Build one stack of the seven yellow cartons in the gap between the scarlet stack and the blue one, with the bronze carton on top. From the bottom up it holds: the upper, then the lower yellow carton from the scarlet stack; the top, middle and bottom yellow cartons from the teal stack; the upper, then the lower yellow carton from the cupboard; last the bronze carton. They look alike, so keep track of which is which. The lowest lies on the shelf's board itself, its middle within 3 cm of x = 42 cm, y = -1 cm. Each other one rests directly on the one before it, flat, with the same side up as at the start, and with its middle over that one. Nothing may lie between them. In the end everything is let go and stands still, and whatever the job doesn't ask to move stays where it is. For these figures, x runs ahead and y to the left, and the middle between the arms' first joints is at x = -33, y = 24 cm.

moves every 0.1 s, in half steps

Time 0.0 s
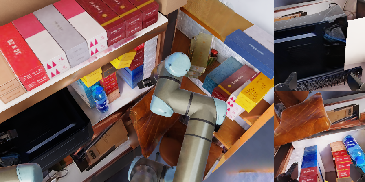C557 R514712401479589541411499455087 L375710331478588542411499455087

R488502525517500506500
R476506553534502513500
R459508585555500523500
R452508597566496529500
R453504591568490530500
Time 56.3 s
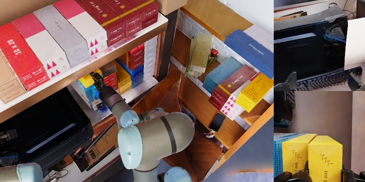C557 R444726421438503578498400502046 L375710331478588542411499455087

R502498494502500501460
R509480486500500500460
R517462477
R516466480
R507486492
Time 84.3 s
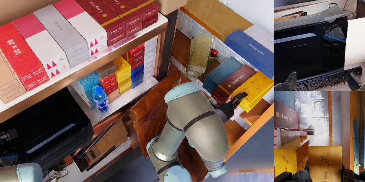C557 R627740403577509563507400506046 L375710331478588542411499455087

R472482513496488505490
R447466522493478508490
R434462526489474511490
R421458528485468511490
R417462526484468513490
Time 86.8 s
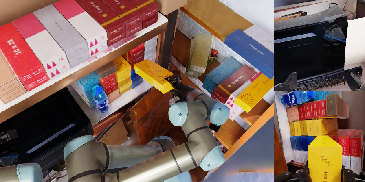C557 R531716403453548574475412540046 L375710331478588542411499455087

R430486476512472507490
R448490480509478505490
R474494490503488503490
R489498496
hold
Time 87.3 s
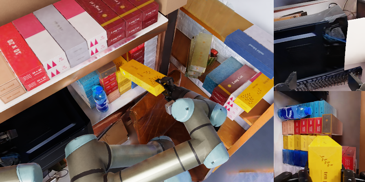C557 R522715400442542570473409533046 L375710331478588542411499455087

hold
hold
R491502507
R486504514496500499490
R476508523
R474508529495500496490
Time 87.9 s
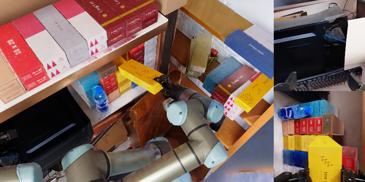C557 R519715403443544569472410534046 L375710331478588542411499455087

R471506532
R473502532
R470502534
R467504537
R463508542501500503490
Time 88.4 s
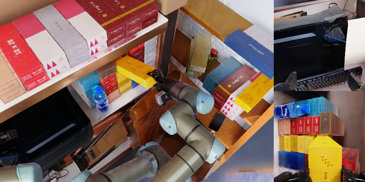C557 R513716410443546569471411535046 L375710331478588542411499455087

R461512547503500503490
R459518553504500506490
R456522554506500507490
R455528556508500507490
R453528555510500508490
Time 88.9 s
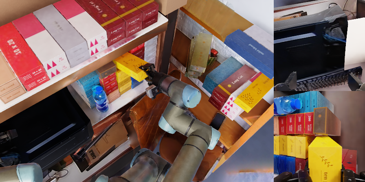C557 R504720422442540571474408531046 L375710331478588542411499455087

R451532561509500510490
R448534564511500511490
R444538569511500511490
R441538570511500511490
R438542573511500511490
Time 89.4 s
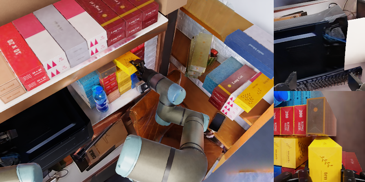C557 R491728439439528574482404521046 L375710331478588542411499455087

R437544577513500511490
R435548576513502511490
R437548575513502511490
R448540559511500511490
R461530547508500507490
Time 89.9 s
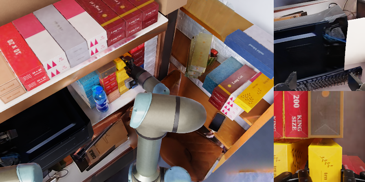C557 R477738455437515577490401512046 L375710331478588542411499455087

R477510526502500501528
R486496514497500497528
R493486506492498493528
R493486506490498492520
R493500506479500481508
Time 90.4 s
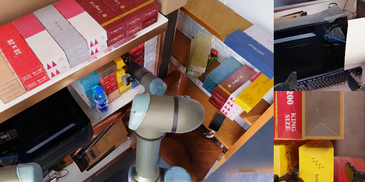C557 R474738459438522575486402517074 L375710331478588542411499455087

R493514508469500473500
R492520505465500469500
R494520504465500469500
R506514489477500481500
R518504475489500489500
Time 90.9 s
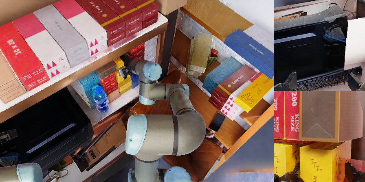C557 R474742459445551566468414539074 L375710331478588542411499455087

R531500463
R535498458
R523500472
R509500488
hold
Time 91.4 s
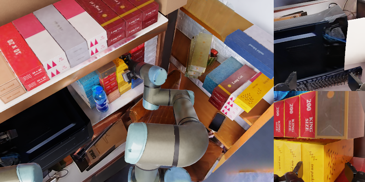C557 R479742453446552566467414540074 L375710331478588542411499455087

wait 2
R530506490500506500507
R559510480501514498507
R605514465501526498506
R626516460503532499500
R647520457503538499500
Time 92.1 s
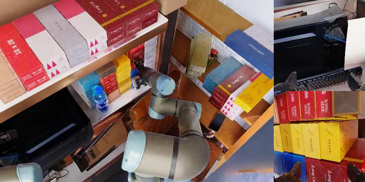C557 R498745447458552574473414544080 L375710331478588542411499455087

R649520458503540499500
R651520457503542499500
R651518457504542500500
R651518457505544498500
R650518454503546497500
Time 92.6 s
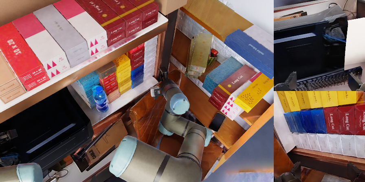C557 R529749438482550585487413548080 L375710331478588542411499455087

R649518452503546499500
R650518450504544500500
R648518447504544500500
R645516444503546499500
R645514440503546499500
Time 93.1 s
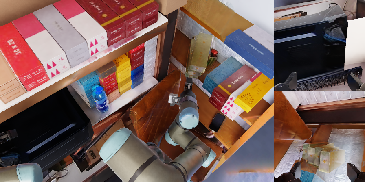C557 R563753426514548587503412548080 L375710331478588542411499455087

R646514438503546499500
R643514433504544500500
R640514429504544501500
R636514423504542501500
R633512420504542501500
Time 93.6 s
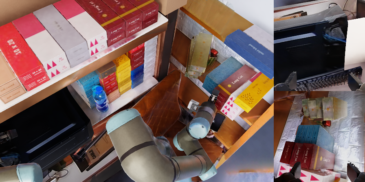C557 R600756409547545576521411540080 L375710331478588542411499455087

R631512413504540501500
R630512410503540503500
R601510425503532503500
R577506439504526501500
R538502467503512499500
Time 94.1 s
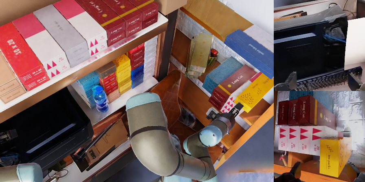C557 R624758392565544563531410531080 L375710331478588542411499455087

R516502487
hold
hold
hold
hold
R507504511507502494488
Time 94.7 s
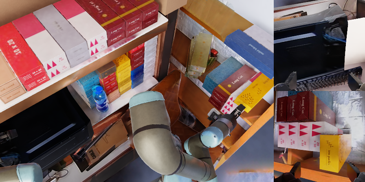C557 R625758391565543562531410530080 L375710331478588542411499455087

R511506521514502486488
R518512532520502482489
R520510533520502480500
R527510542521502478500
R532508546522502476500
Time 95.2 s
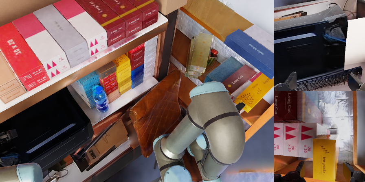C557 R630759399572522566516402515068 L375710331478588542411499455087

R540506547515500484500
R545504545510500491500
R540500536
R532502529503500497500
R516496515503500497460
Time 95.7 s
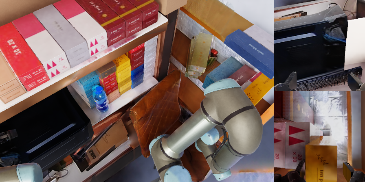C557 R638760407573513567509401509067 L375710331478588542411499455087

R507494505503500497460
R498488499503500497460
R497484497503500497460
R495478496503500497460
R494474493503500499460
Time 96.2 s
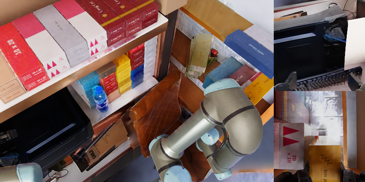C557 R638757407573509567507400506046 L375710331478588542411499455087

R486464486501500498460
R478456479
R483468483
R494486493
hold
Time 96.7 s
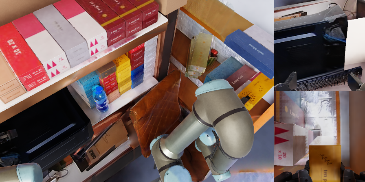C557 R635750405573509568506400506046 L375710331478588542411499455087

hold
R483488506495494507490
R465476514489486511490
R436456523484474513490
R424450527482468514490
R413444527482464514490
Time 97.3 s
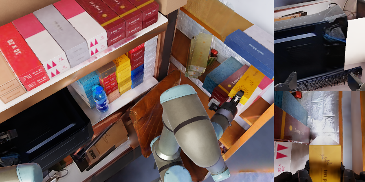C557 R623744409559523577514403518046 L375710331478588542411499455087

R412446524482462513490
R413446520483462511490
R410446517482462508490
R410450513483464504490
R409454508485464505490
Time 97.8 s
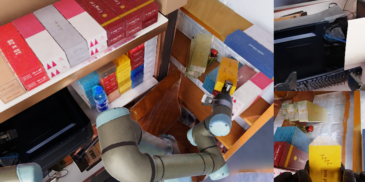C557 R602732413532539586514408536046 L375710331478588542411499455087

R409458504486464503490
R408456501486462503490
R406460499487462499490
R407460497489462500490
R405464492492462499490
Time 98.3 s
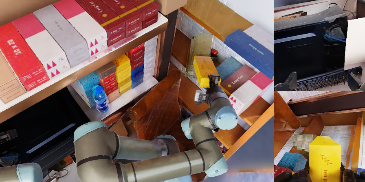C557 R583725413507548587504412548046 L375710331478588542411499455087

R404464489494462500490
R403466485496462500490
R406466483496464499490
R405466481498464499490
R405468481501464498490
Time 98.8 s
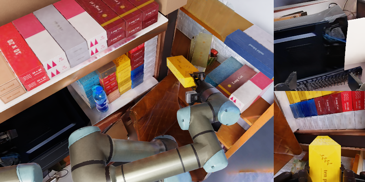C557 R561717410481552583489414551046 L375710331478588542411499455087

R404468476504464501490
R405468475506464500490
R407466473507466503490
R410468472509466504490
R411470470511466506490
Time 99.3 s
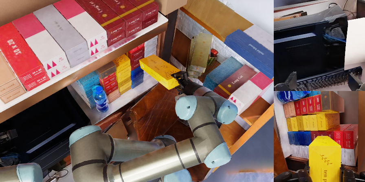C557 R537709403455547576477412541046 L375710331478588542411499455087

R411470468512468507490
R429476473511474506490
R446480479509482505490
R474490490505490504490
R491494496
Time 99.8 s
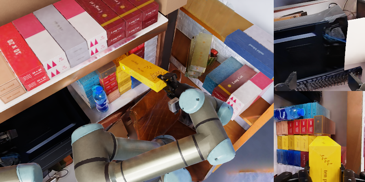C557 R523705398441540570475408530046 L375710331478588542411499455087

hold
hold
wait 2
R493502508
R486506514
R476508525498500499490
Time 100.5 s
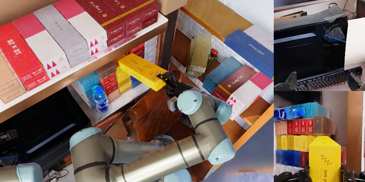C557 R522705400441540570475408530046 L375710331478588542411499455087

R474508529
R472506530
R474504529
R471502532
R468502535
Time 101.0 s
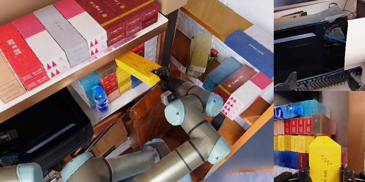C557 R516706407441540570474409531046 L375710331478588542411499455087

R467506537
R467510537503500503490
R467514537504500506490
R467516537506500507490
R468518539506500507490
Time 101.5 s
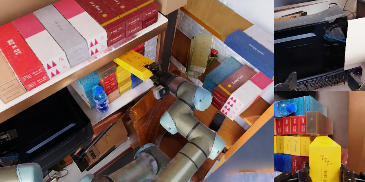C557 R509709416440537571476407528046 L375710331478588542411499455087

R468520539506500507490
R467522537506500507490
R467522537506500507490
R465528540510500508490
R465532542511500511490
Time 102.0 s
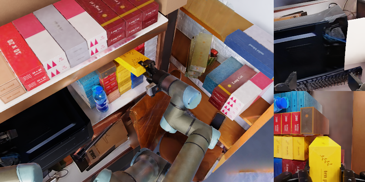C557 R502714425439529574482404522046 L375710331478588542411499455087

R462540543513500511490
R462540543513500511490
R459546546513500511490
R458550548514500514490
R454554553514500514490
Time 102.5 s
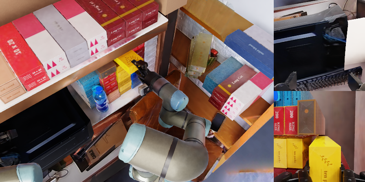C557 R493724436437514576491401511046 L375710331478588542411499455087

R453556557516500515490
R452548554513498511490
R455542551509498510490
R461524545505500504490
R465514540
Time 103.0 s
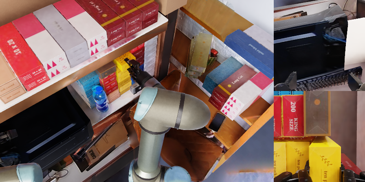C557 R483734448436503577498400503046 L375710331478588542411499455087

R479504522500500500534
R491502507500500500534
R501500498500500500534
R501500498500500500526
R509500486500500500513
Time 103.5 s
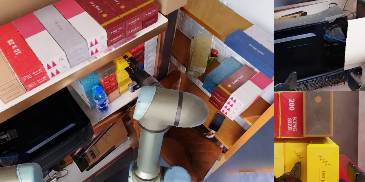C557 R481734450436504577498400503079 L375710331478588542411499455087

R517500477
R528498466
R529498464
R520498476
R508498490
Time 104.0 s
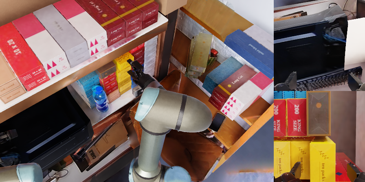C557 R486734444436504577498400503080 L375710331478588542411499455087

hold
hold
R484500479493502497500
R469500458483504494500
R446502424474506484500
R436502405471508476500
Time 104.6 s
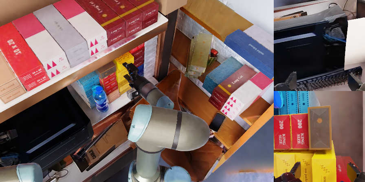C557 R480734435439517578492401515080 L375710331478588542411499455087

R442502410477504476500
R459502429484502481500
R481504465491500490500
R491500484496500494500
R500502500
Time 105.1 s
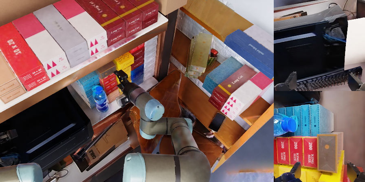C557 R473735424443531576482405525080 L375710331478588542411499455087

hold
hold
hold
R487508506
R473514513
R460520527
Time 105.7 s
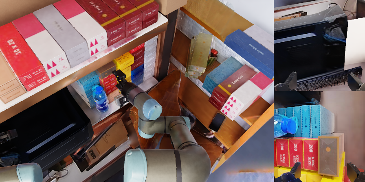C557 R471736425443531576481405525080 L375710331478588542411499455087

R456520537
R452518552
R451516563
R466516545
R485518518
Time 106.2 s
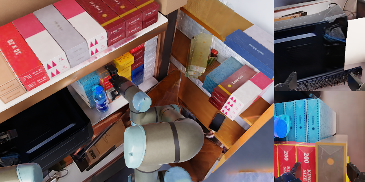C557 R461740436443531576481405525080 L375710331478588542411499455087

R509512488
R517506479
R524504471
R522504470
R513490483508498507500
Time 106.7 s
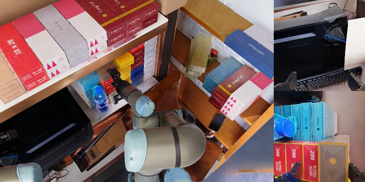C557 R464741431443531576481405525080 L375710331478588542411499455087

R503476499517498513500
R484472524530500522486
R473476537536500529486
R476488529528500523460
R491494512513500511460
